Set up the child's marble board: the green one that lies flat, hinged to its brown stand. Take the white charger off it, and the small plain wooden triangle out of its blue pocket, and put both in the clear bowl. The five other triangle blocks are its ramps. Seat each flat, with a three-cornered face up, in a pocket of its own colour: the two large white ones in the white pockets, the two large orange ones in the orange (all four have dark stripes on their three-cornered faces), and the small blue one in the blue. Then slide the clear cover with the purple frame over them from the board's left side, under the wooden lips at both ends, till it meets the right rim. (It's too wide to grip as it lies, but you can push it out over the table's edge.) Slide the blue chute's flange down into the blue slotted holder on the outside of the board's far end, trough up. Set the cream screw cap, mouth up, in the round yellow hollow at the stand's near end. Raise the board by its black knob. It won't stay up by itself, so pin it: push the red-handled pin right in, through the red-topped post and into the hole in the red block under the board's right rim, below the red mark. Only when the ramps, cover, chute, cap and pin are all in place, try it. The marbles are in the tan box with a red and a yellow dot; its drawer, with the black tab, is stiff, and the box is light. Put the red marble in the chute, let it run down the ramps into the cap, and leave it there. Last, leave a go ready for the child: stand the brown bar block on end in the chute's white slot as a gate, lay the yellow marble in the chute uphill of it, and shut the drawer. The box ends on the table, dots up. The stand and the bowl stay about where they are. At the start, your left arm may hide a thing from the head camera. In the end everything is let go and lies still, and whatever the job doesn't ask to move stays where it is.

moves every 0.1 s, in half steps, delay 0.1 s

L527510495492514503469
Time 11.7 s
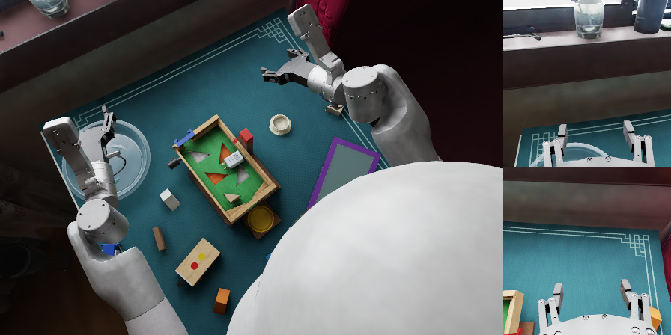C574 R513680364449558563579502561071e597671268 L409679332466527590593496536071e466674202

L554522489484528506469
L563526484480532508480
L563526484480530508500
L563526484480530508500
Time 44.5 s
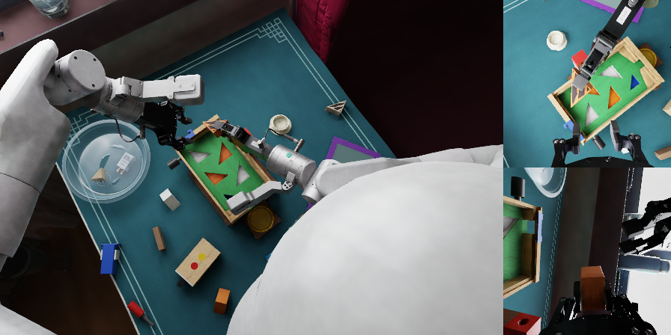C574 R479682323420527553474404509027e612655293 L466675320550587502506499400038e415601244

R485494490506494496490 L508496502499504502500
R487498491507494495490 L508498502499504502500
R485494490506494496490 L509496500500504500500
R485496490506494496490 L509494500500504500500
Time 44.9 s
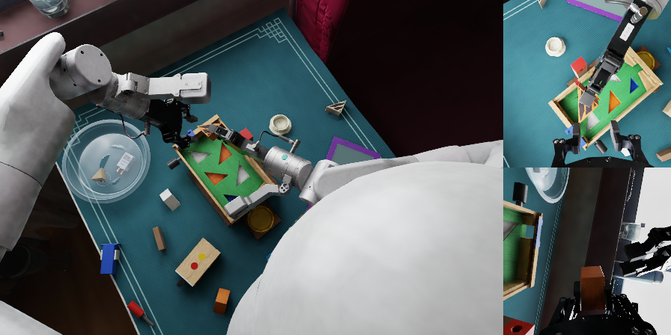C574 R477682321418527551470405504027e611655294 L468673321550587501502500400038e416598246

R489496495504496497490 L506496501e509480509
R496498500 L504498502e507482508
R498498499 L496502500
hold
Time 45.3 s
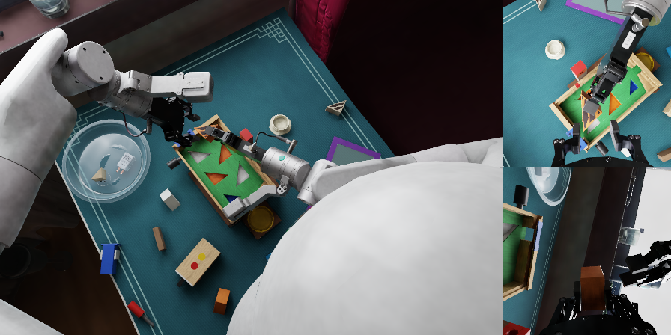C574 R476681321418528550469405501027e610655295 L469672321550587500501500400038e417595247

hold
L508516502
L515528505498502499500
L514526503
L512522499
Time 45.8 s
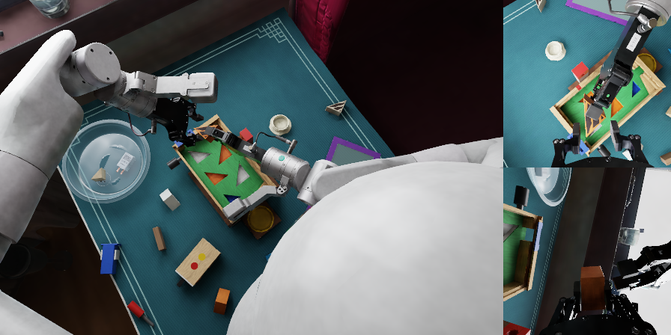C574 R476681320418528550469405501027e610655295 L471675322550587500500500400038e418596248

L510520498e507492508
L509522495e509490509
L505516498
L508514497
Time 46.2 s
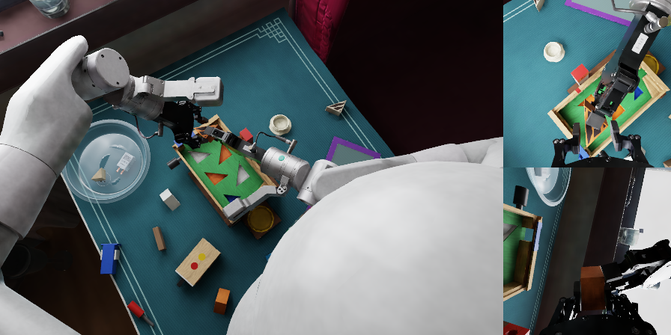C574 R475681320418527550469405501027e610655295 L473679322550587500500499400038e420596250

L508514497
L509518495
L506514496
L504510497500502500482e505492504
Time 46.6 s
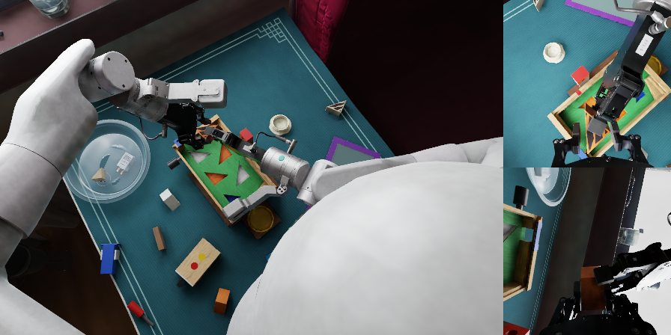C574 R475681320418528550469405501027e609655295 L474681322550587500500500400038e420597251

L502506496500500500482e505492504
L498502499499500502488
L497500501500500500491
L499500502500500500491
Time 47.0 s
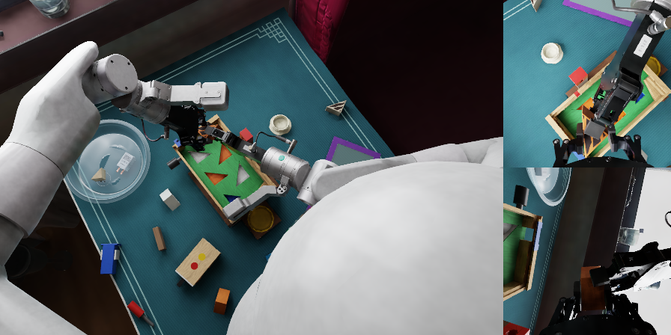C574 R475681321418528550469405501027e610655295 L475682321550587499500499400029e421596251

L499500502500500500491
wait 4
R500500500500500500514
R500500500500500500514
R500500500500500500511
hold
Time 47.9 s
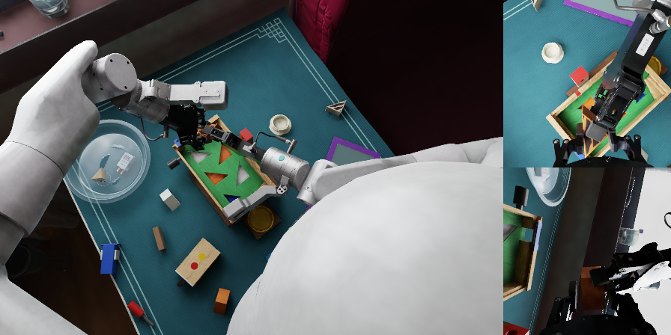C574 R475681320418527550469405501039e610654295 L474682322550587500500500400029e421596251

R519494489
R537488478
R561504485492506494500 Le505486504
R572516498485510490500 Le506484505
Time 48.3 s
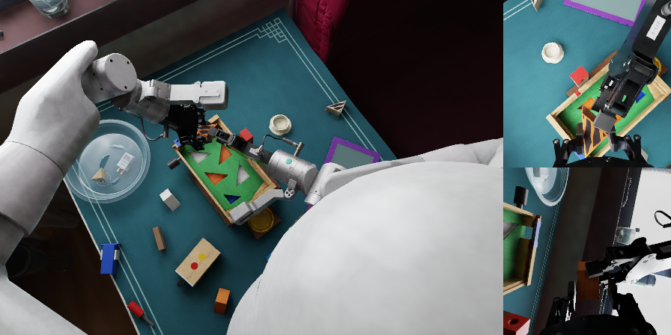C574 R480679318418528550469405502040e613652295 L475682322550586499500499400029e421596252

R554512504488508492500 L496500500
R546518516487510489500 L499526484500502509490
R549528526482514487500 L502552470503506517490
R547524527484512488500 L504552464501508516490
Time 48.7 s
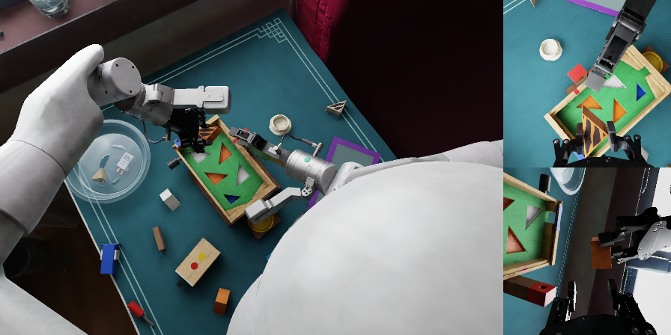C574 R491683319424539552463408515040e620646294 L475685320546589500499500400029e422594252

R550526529483512485500 L502534474500504509490
R558530533479516483500 L500524482501504507490
R545520526486512488500 L500518487500502504490
R545520526486512488500 L502518487500502504490
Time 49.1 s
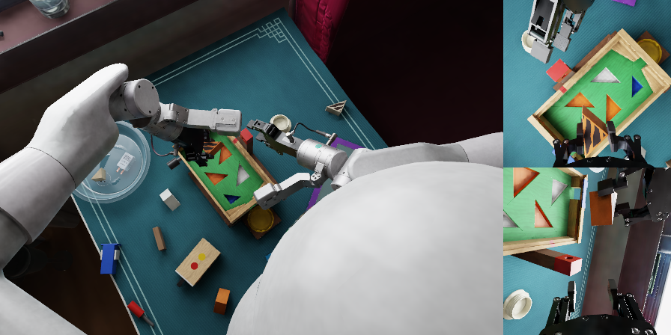C574 R501688325433553552457415531040e624641295 L475692316540592499495501400029e422594252

R557530530478516485500 L501522485501502507490
R544520528484512488500 L503520486499502506490
R546520529485512486500 L503520486499502506490
R556526532481516484500 L501524485499504506490
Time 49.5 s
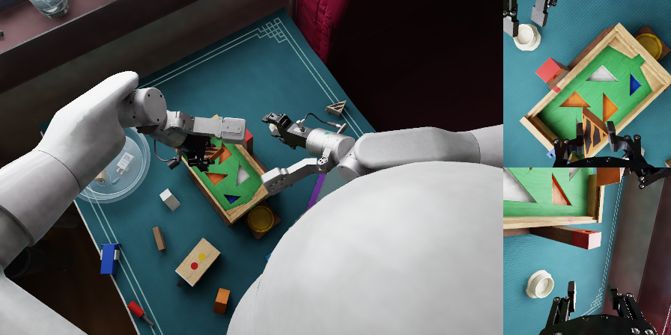C574 R510693329443566549453425547040e627636296 L475696314536593500494502400029e422594252

R544516533487512489500 L503518486
R544518533486512488500 L503518486500502504490
R557528534479516483500 L502524483501502507490
R544518533486514488500 L503520486
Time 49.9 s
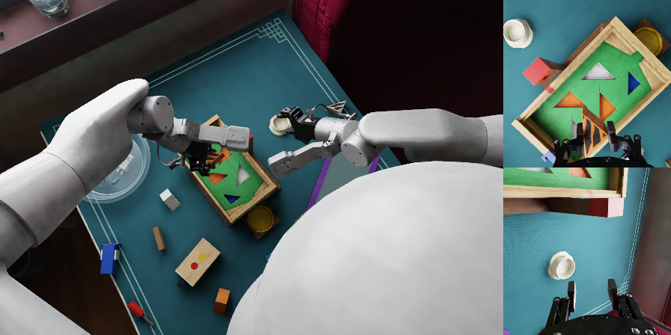C574 R519698334454578543451438561040e628632298 L475699311532595499492502400029e422594253

R546518534486514488500 L503520486500502504490
R557526534479516483500 L501524485501504507490
R543516535488512488500 L503520484500504504490
R541516534487512489500 L503518486500502504490e498514499
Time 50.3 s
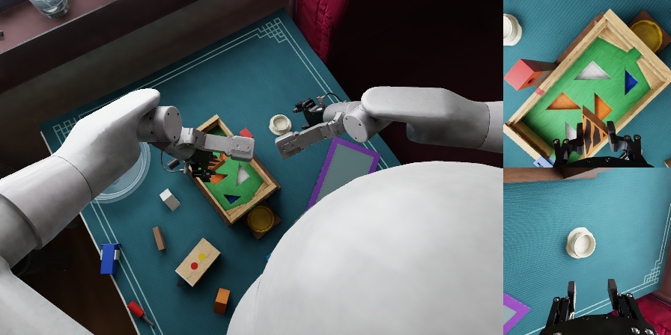C574 R529703339466587536452452573040e628630299 L475703309528596500490502400029e423595253

R556526532478516485500 L501522485499502506490
R545516535486512488500 L504518487
R541516534486512488500 L504518491501502503490
R555524534480516486500 L502522492
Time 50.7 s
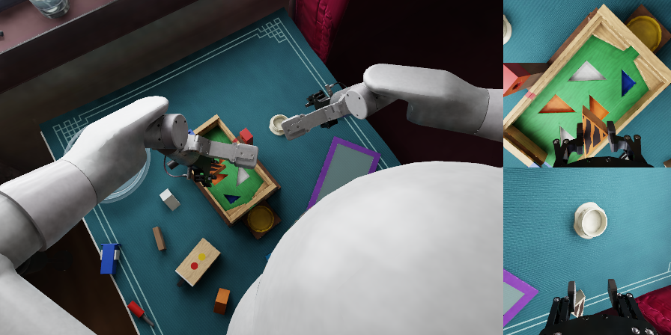C574 R538708344477594526455466583040e628629301 L475707307525597500489503401029e423597254

R541518531485514490500 L502518492
R540518528485512490500 L499518493499500502490
R543522526481512489500 L500518496
R541518529486514488500 L501518494498500504490
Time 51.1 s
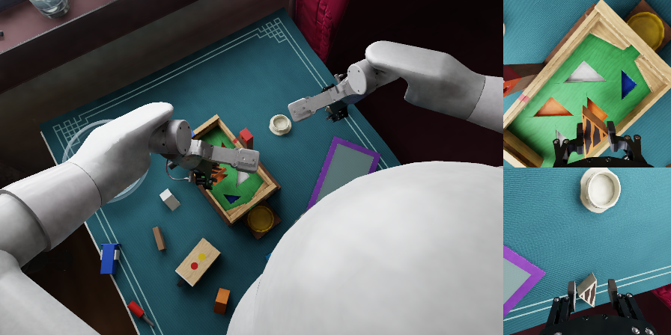C574 R548713349488598514461482590040e626630303 L475710306524597500489503401029e423598254

R520508519492508494500 L500512496
R515506514494506495500 L499510497e495516496
R522510515492506494500e491490518 L499510497e494518495
R522510515492506494500e491486518 L502508496
